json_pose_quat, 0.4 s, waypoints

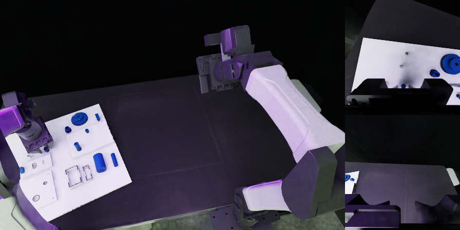R 336 -249 222, 74 1 -67, 0 -100 -1, 73. L 379 334 23, 39 16 -91, 35 -94 -1, 31. Camera -131 8 719, 61 -16 -78, -25 -97 0
{"right": {"position": [0.336, -0.249, 0.222], "rotation": [0.005, -0.915, 0.001, -0.404], "gripper": 0.073}, "left": {"position": [0.379, 0.334, 0.023], "rotation": [0.044, -0.961, -0.174, -0.210], "gripper": 0.031}}

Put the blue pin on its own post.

{"left": {"position": [0.380, 0.333, 0.023], "rotation": [0.040, -0.961, -0.176, -0.212], "gripper": 0.000}}
